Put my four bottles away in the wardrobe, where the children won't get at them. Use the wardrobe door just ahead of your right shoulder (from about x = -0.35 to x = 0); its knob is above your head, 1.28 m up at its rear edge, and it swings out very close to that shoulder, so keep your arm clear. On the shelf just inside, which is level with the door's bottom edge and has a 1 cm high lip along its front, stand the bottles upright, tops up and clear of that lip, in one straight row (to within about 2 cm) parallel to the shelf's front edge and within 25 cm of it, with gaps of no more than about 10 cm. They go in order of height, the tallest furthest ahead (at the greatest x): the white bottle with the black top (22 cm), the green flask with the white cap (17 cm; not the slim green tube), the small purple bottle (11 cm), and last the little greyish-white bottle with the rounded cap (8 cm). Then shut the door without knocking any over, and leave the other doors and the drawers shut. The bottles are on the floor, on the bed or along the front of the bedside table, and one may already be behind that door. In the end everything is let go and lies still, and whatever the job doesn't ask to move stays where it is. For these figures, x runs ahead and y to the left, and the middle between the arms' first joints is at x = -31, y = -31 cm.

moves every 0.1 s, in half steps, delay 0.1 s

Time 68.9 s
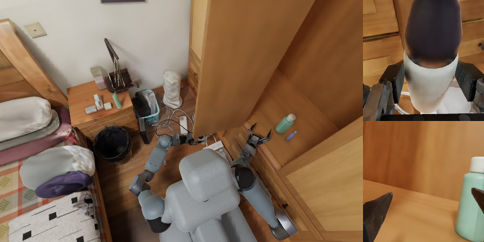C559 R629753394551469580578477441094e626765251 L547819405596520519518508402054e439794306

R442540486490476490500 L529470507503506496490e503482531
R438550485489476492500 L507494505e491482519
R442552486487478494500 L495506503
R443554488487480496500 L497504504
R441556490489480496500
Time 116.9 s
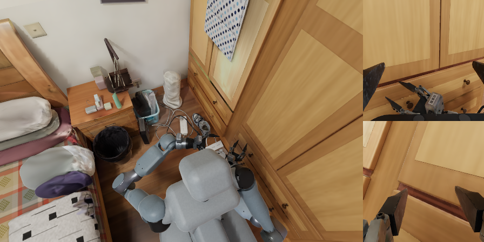C559 R600774376549465580569461440060e614771245 L558739354599491490490501401101e418778306

done
